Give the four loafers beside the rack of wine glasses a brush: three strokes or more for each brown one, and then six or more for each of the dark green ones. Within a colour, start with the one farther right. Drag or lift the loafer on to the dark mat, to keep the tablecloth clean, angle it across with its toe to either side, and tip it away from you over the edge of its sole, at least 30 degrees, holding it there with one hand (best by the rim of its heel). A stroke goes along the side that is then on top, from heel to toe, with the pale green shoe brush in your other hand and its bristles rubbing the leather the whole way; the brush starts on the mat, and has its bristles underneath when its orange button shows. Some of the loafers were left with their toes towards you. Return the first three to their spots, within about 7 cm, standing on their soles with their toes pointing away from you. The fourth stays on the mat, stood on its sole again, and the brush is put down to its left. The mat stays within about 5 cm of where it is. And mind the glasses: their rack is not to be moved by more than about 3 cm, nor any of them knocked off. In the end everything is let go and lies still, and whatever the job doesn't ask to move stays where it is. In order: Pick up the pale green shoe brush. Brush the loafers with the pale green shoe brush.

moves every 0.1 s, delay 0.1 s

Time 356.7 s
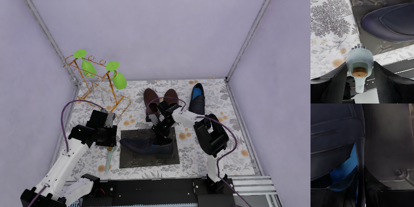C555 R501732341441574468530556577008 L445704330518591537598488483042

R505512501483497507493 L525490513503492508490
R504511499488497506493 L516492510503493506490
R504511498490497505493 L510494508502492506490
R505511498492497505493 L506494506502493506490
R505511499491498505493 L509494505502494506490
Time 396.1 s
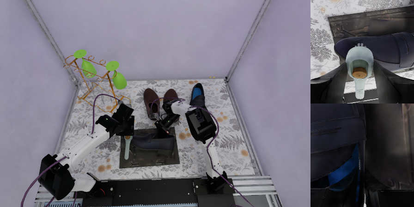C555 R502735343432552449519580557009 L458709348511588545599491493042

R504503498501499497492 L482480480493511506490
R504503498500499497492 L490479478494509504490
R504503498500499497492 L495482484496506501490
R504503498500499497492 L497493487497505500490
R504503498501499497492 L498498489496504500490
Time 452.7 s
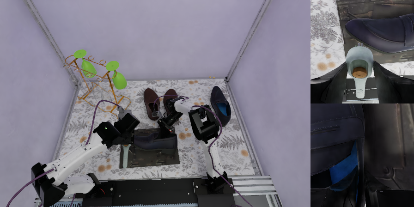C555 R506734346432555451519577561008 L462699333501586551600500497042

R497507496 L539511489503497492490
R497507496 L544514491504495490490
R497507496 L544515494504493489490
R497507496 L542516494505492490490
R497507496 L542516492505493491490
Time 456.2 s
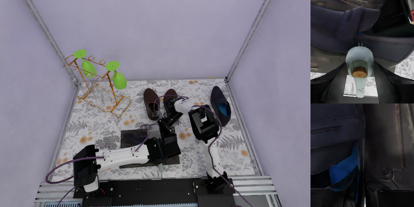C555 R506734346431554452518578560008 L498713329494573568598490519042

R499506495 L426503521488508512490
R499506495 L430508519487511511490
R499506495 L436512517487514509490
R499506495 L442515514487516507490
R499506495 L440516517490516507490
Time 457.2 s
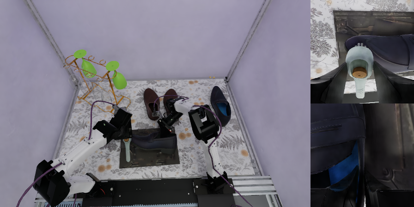C555 R506734346431554451518578560008 L458710343506587549599490506042

R500506495 L523477473502507500490
R500506495 L536488472504503498490
R500506495 L526498479
R500506495 L525499484503495497490
R500506495 L528499488504493496490
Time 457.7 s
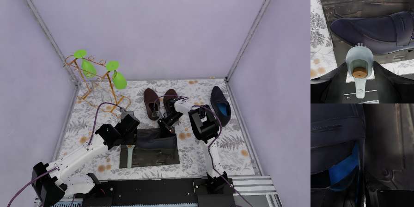C555 R506734346431553451518578561008 L468704333511586550599491494042

R500506495 L536500486505493496490
R500506495 L531501489504494497490
R500506495 L531502491504493496490
R500506495 L531503492505492496490
R500506495 L538504490506492495490
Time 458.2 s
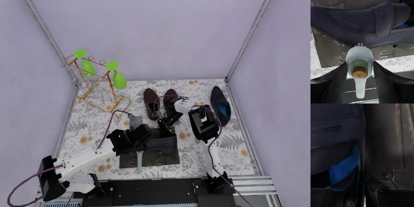C555 R506734346431553451517578561008 L480705327510584554599489498042

R500506495 L532503491506494496490
R500506495 L533505495506493495490
R500506496 L535505499507492494490
R500506496 L543506500508492493490
R500506495 L536505500507494494490
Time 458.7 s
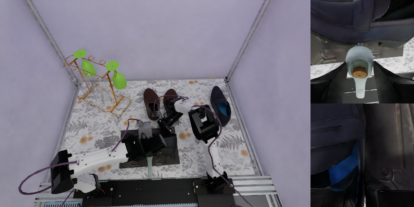C555 R506734346431553451517578561008 L494709323510581558599487502042

R500506495 L538502503507495493490
R500506495 L539498508508494492490
R500506495 L544496512509493492490
R500506496 L537497510508494494490
R500506495 L532498506507495495490
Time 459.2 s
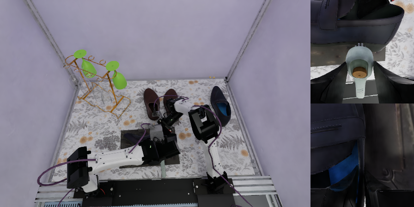C555 R506734346431553451517578561008 L509710323511576564598481505042

R500506496 L526496506506496495490
R500506495 L524494507506496495490
R500506496 L521496507506497496490
R500506496 L517497506505497497490
R500506496 L514498505505497498490
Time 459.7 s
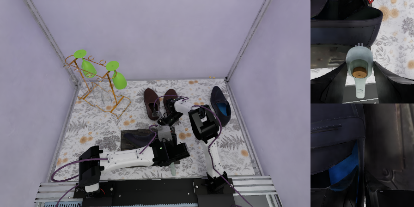C555 R506734346431553451517578561008 L517710324513573567597477507042

R500506496 L513497505504497498490
R500506495 L511498504504498499490
R500506495 L509498504504498499490
R500506495 L508499504504498500490
R500506496 L506500503503498500490
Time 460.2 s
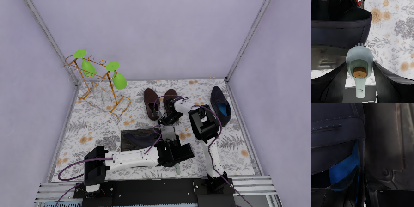C555 R506734346431553451517578560008 L522709325513571569596474508042

R500506496 L503500503503498500490
R500506496 L499501503
R500506496 L498500503
R500506496 L498500503
R500506496 L498501502
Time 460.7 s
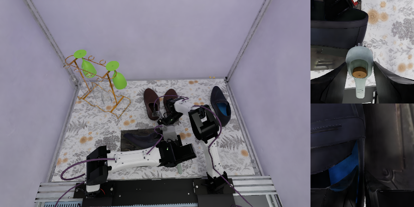C555 R506734346431553451517578560008 L523709325513570570596473508042

R500506496 L498501502
R500506495 L498501501
R500506496 L499502501
R500506496 L499502500
R500506495
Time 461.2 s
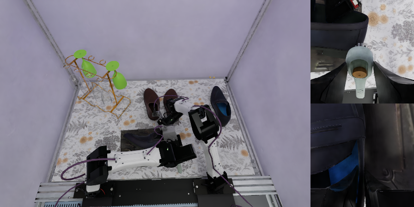C555 R505734346431553451517578560008 L523709326512569572596474509042

R500506496
R500506496
R500506496
R500506496 L503512508501503505490
R500506496 L506524516503506509490
R500506496 L509532522505508511490
R500506496 L493524518504504513490
R500506496 L474512515504499514490
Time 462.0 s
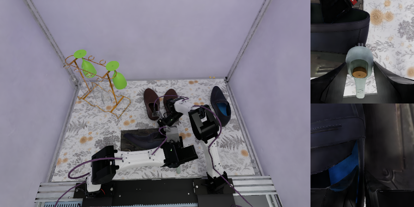C555 R505734346431553451517578560008 L525717328509569572599483503042

R500506496 L463502510503496513490
R500506496 L449503509504493517490
R500506495 L435503508504491521490
R500506495 L426504507504490525490
R500506496 L415502508502491527490
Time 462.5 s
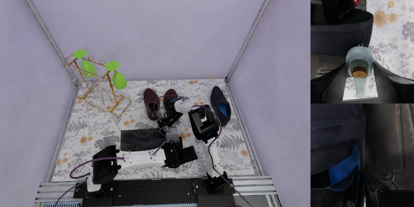C555 R505734346431553451517578560008 L521717327506568573599485507042

R500506496 L425503509502493525490
R500506495 L421501510501494524490
R500505495 L426498511500495521490
R500505495 L423495515496497517490
R500505495 L423491519493499513490
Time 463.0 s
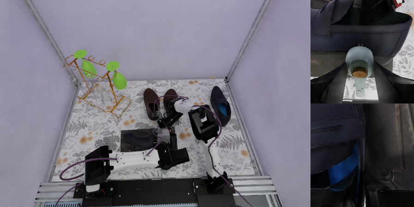C555 R505734346430553452517578561008 L505717327494568573599498510042

R500505495 L425491520490501511490
R501505495499498497492 L427494523488504510490
R502505494499498497492 L429499523486506510490
R502505494499498497492 L436504520485509509490
R502505494499498497492 L439507518485511507490
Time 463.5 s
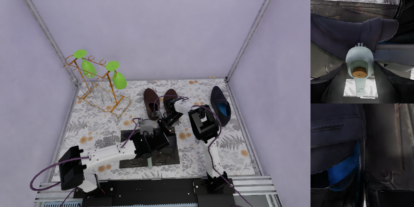C555 R505734346430553452517578561009 L485710334497577564599496509042

R502505494499498497492 L439511518485514507490
R502505494499498497492 L443513517487514507490
R502505494500498497492 L438515519489515509490
R502505495500498497492 L438518519490515509490
R502505495500498497492 L445519517490517506490
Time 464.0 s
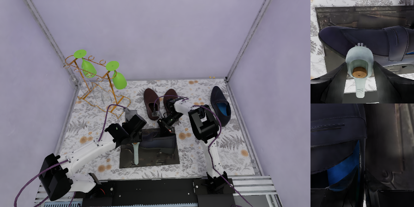C555 R505734346430552452517578560009 L468710341508585552600490500042

R502505495500498497492 L457497504493514506490
R502505495500498497492 L470476491496512506490
R502505495500498497492 L499474478500510504490
R502505495500498496492 L522474474503507499490
R502505495500498496492 L537482473506504496490
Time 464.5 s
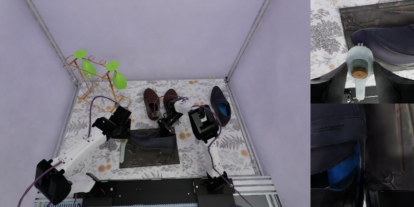C555 R505734346430552452516578561009 L459706340506588547600498491042

R502505495500498496492 L531490479504500495490
R502504495500498496492 L531493485505495494490
R502505495499498496492 L534493487506494494490
R502504495499498496492 L540494485507493494490
R502504495499498496492 L536495487505495494490
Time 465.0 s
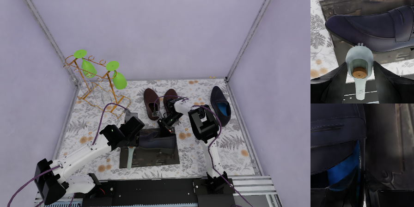C555 R505734346430552452516578561009 L471705332508586551599497488042

R502504495500498496492 L534498489505493493490
R502504495499498496492 L535500490505493493490
R502504495499498496492 L541501489506493493490
R502504495500498496492 L537500490505495493490
R502504495500498496492 L539501494506494492490
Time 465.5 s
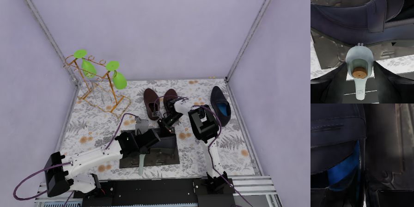C555 R505734346430552452516578561009 L486708324508583556599497490042

R502504495499498496492 L541501497507493491490
R502504495499498496492 L548502498508493491490
R502504495500498496492 L541501498506495491490
R502504495500498496492 L542498502507495491490
R502504495499498496492 L543494506508494490490
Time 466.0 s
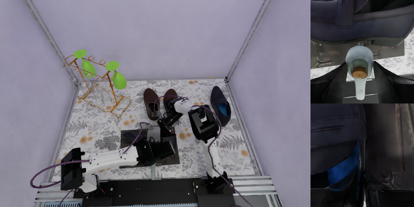C555 R505734346430552452516578561009 L499712321508579561600495494042

R502504495499498496492 L551492509509494490490
R502504495499498496492 L542494507507495492490
R502504495499498496492 L541494505507496492490
R502504495500498496492 L541491506508495492490
R502504495499498496492 L548489507509495492490
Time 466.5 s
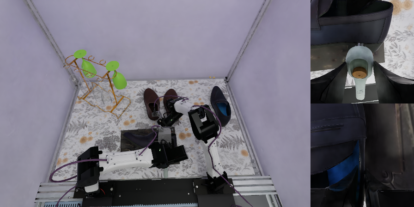C555 R505734346430552452516578561009 L514711323509572568599489498042

R502504495500498496492 L538491506507496494490
R502504495500498496492 L522506513504497496490
R502504495499498496492 L508519522502498498490
R502504495500498496492 L506525528502498498490
R502504495500498496492 L489522525502496504490
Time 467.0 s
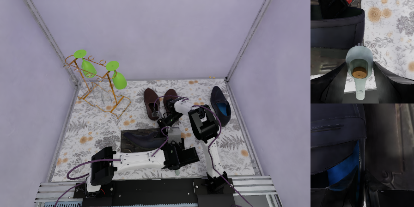C555 R505734346430552452516578561009 L525713326511568572599484500042

R503504495499498496492 L473516516502494510490
R502504495499498496492 L465506507502495512490
R503504495499498496492 L451506505502492516490
R502504495499498496492 L437506504502491520490
R502504495499498496492 L428507503502490524490
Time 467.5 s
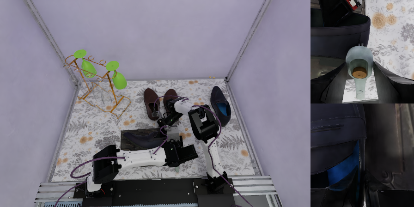C555 R505734346429552452516578561009 L523716329507567574599484505042

R502504495499498496492 L417505504501491526490
R503504495500498496492 L426505506501493525490
R503504495499498496492 L422502507500495524490
R503504495499498496492 L426499508499495521490
R503504495499498496492 L423496513495498517490
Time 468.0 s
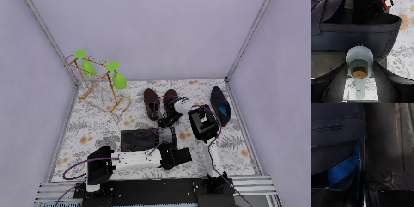C555 R505734346429552452516578561009 L507717327494567574599497510042

R503504495499498496492 L424491517492500513490
R503504495499498496492 L427491519490502511490
R503504495499498496492 L430494521487504509490
R503504495499498495492 L432499522486506509490
R503504495499498495492 L438504519485509507490
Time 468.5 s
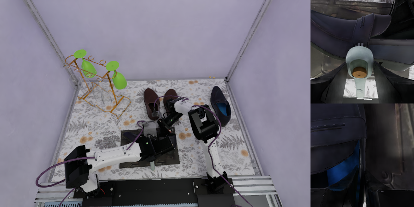C555 R505734346429552452516578561009 L490712331494573568599498510042

R503504495499498495492 L440508518485511506490
R503504495499498495492 L441511518485514506490
R503504495499498495492 L444513516486514507490
R504504495500498495492 L441515519488515508490
R504505495500497496492 L442518518489516508490
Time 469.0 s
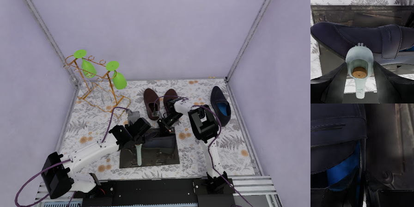C555 R505734346429551452516578560009 L474709339505583556600491503042

R504505495500497496492 L449518515490517505490
R504505495500497496492 L459517510493515505490
R504504495500497496492 L472496498496512506490
R504505495501497496492 L482474486498510505490
R504504495500498496492 L489472485499508504490
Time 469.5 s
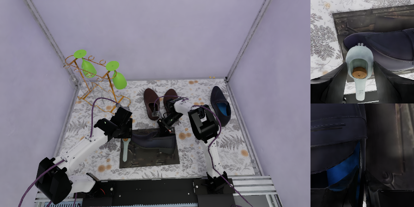C555 R505734346429551452515578560009 L458711343508589546600495493042

R504504495500498495492 L494475489500506501490
R504504495499498495492 L498484494501504499490
R504504495499498495492 L500493495500504499490
R504504495499498495492 L502494498501504498490
R504504496499499495492 L504493500502504497490
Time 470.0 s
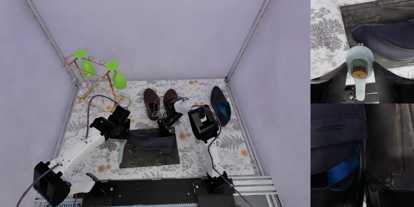C555 R505734346429551452515578561009 L456706340506589545600498492042

R504504496499499495492 L504492500502503497490
R504504496499499495492 L504493500502502497490
R504504495499499495492 L505495500501502497490
R504504495499499495492 L504497501
R504504496499499495492 L504499501
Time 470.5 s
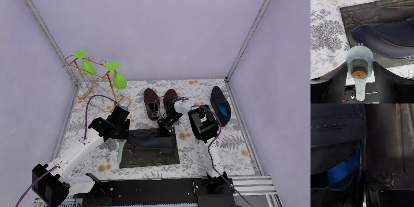C555 R504734346429551452515578561009 L456704340508588546599497489042

R504504496499499495492 L502500501
R504504496499499495492
R504504496499499495492
R504504496499499495492
R504504495499499495492
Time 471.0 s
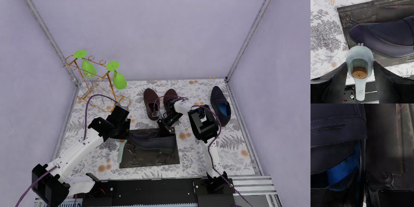C555 R504734346429551452515578561009 L457704340510588546599496488042

R504504496499499495492
R504504496499499495492
R504504496499499495492
R504504496499499495492
R504504496499499495492 L513501494502499499490
R504504496499499495492 L527501488504498498490
R504504496499499495492 L538501482505497498490
R504504496499499495492 L531501485504496498490
R504504496499499495492 L527502487505493498490
R504504496499499495492 L527503489506491499490
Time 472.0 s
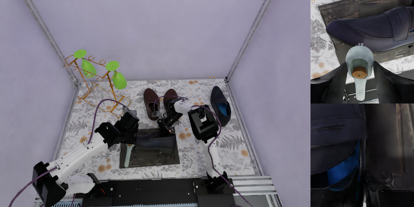C555 R504734346429551452515578561009 L469703334514586549598493484042

R504504496499499495492 L534504486507491499490
R504504496499499495492 L528504489506493499490
R504504496499499495492 L528504492506491498490
R504504496499499495492 L529504493508490497490
R504504496499499495492 L536506489509490497490
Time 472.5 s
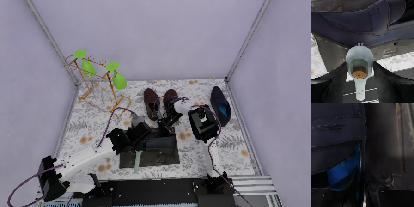C555 R504734346429551452515578561009 L480705329514583553599492487042

R504504496499499495492 L529506490507492498490
R504504496499499495492 L529507495508491497490
R504504496499499495492 L531507500509490496490
R504504496499499495492 L538509500511490496490
R504504496499499495492 L531507499509492497490
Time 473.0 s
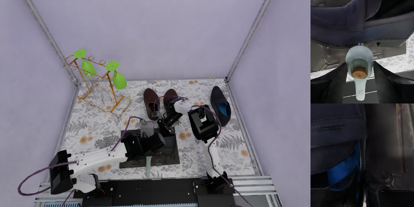C555 R504734346429551452515578561009 L493709324514580558599490490042

R504504496499499495492 L532503502509492497490
R504504496499499495492 L533497507511491496490
R504504496499499495492 L541495509512491495490
R504504496499499495492 L530499507510493497490
R504504496499499495492 L530499504510493498490
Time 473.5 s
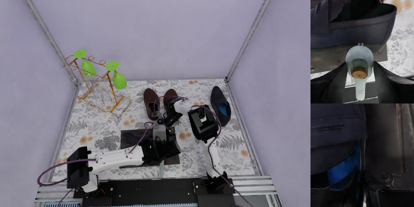C555 R504734346429551452515578561009 L510711324515574565599486493042

R504504496499499495492 L530497506511493498490
R504504496499499495492 L539495507513492497490
R504504496499499495492 L525498506511493499490
R504504496499499495492 L513512512508494501490
R504504496499499495492 L502522522506495502490
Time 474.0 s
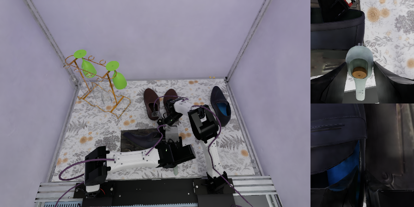C555 R504734346429551452515578561009 L523710324516569571598482495042

R504504496499499495492 L501527530506496502490
R504504496499499495492 L482525526506493508490
R504504496499499495492 L463521517506492515490
R504504496499499495492 L455513507505492517490
R504504496499499495492 L442511504506491521490
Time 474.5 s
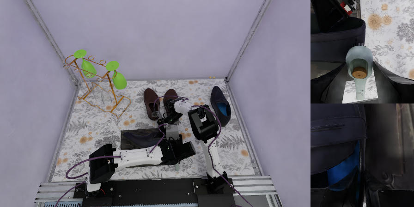C555 R504734346429551451515578561009 L524716331514567573598480499042

R504504496499499495492 L429510503506489525490
R504504496499499495492 L419511502506488529490
R504504496499499495492 L420511503505490531490
R504504496499499495492 L423512504505492532490
R504504496499499495492 L420510507504493530490
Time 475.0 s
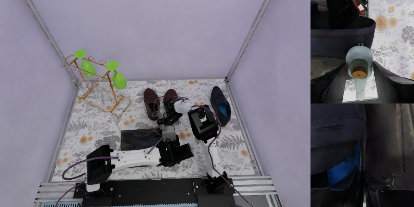C555 R504734346429551451515578561009 L519715329508567574598482506042

R504504496499499495492 L426511507504494528490
R504504496499499495492 L416508508504494529490
R504504496499499495492 L428507509504495527490
R504504496499499495492 L425505511503495526490
R504504496499499495492 L421501515499497523490
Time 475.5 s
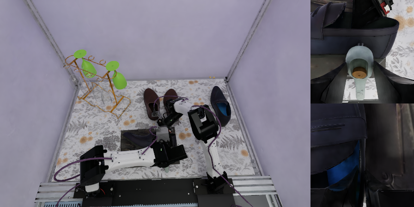C555 R504734346429551452515578561009 L508715328501568573599490507042

R504504496499499495492 L429502514500498521490
R504504496499499495492 L423500518496499520490
R505504496499499495492 L425501519495500520490
R505504496499499495492 L421504520491503519490
R505504496499499495492 L428507518493502520490
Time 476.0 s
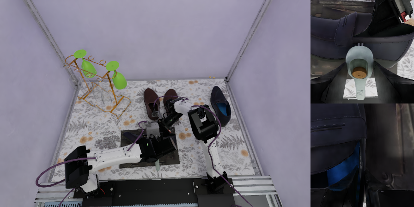C555 R504734346429551452515578561009 L495710332504572569599489505042

R505504496499498495492 L428511517491504519490
R505504496499498495492 L436514512490506518490
R505504496499499495492 L433517512487509516490
R505504496499499495492 L426518516486509515490
R505504496499498495492 L429520515487509516490
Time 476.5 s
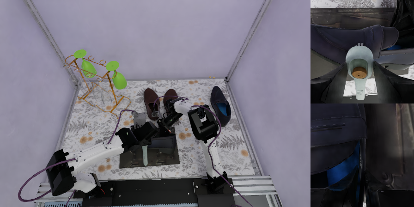C555 R504734346429551452515578560009 L480708339510580559599487500042

R505504496500498495492 L431523515488511515490
R505504496500498495492 L433526514488513514490
R505504496500498495492 L438526511488514512490
R505504496500498495492 L451505497490512511490
R505504496500498495492 L467483483492510511490
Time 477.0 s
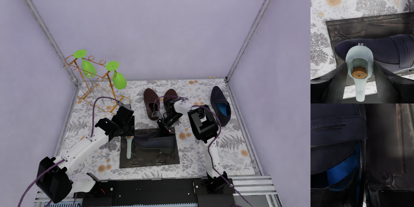C555 R504734346429551452516578560009 L462708348513585552599488495042

R505504496500498495492 L495481469496508508490
R505504496500498495492 L518480466500505503490
R505504496500498495492 L531490464503502500490
R505504496500498495492 L523499471
R505504496500498495492 L521502478502493500490
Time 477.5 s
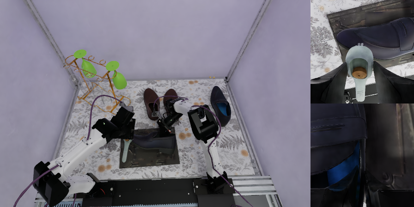C555 R504734346429551451515578560009 L467703338516586549598493482042

R505504496500498495492 L522503480504490500490
R505504496500498495492 L528504478505490500490
R505504496500498495492 L523505481504492500490
R505504496500498495492 L523508486504490500490
R505504496500498495492 L525508489506489500490
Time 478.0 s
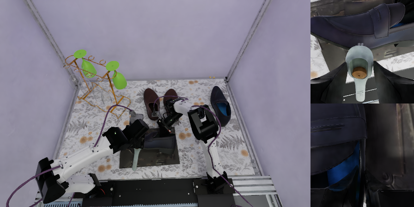C555 R504734346429551451515578560009 L478704330516584552598491484042

R505504496500498495492 L533509487507490499490
R505504496500498495492 L529506489507492499490
R505504496500498495492 L529506494508491497490
R505504496500498495492 L531506498509490496490
R505504496500499495492 L538509498510490496490
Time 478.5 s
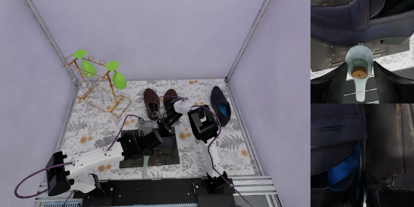C555 R504734346429551451515578560009 L490708325514581557599491489042

R505504496500499495492 L532508498509492497490
R505504496500498495492 L533505501510492497490
R505504496500499495492 L534499506511491496490
R505504496500498495492 L540496509512491495490
R505504496500498495492 L533498508511492496490
